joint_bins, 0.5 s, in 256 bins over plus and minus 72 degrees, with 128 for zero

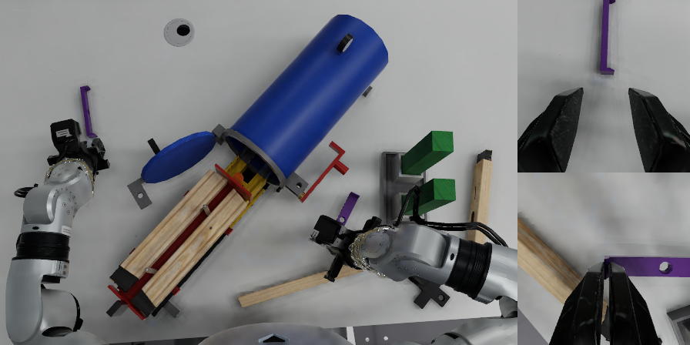R joints -46 -73 63 -41 87 60 -15, 180 -111 53, 17 29 -94, 86 -51 0, 3. L joints -32 55 -26 24 -77 44 22, 366 302 49, 62 14 -77, 21 -98 -1, 36. Camera 123 12 839, 23 -1 -97, -4 -100 0

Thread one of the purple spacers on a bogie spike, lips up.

92 133 109 135 135 139 169 0 128 128 128 128 128 128 128 111
